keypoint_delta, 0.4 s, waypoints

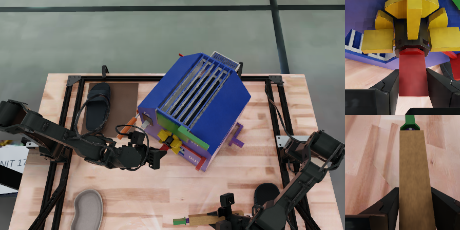R 126 951 58, -70 69 20, -8 -35 93, 28. L -46 860 267, 80 52 30, 60 -67 -44, 26. Camera 1020, -1 90 43, 100 1 0

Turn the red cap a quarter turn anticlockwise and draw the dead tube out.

R498494482498484557504483522 L485521510513462492543456471
